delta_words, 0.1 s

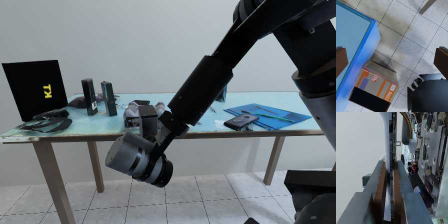R -89 229 536, -26 0 97, 0 100 0, 5. L -620 73 76, -17 95 26, 83 -1 56, 74. Base. Head -36 22. Camera 291, 0 37 93, 100 0 0

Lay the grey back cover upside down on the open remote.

R left 3 down 7 near 1 tipaway 1 close 5 L right 0
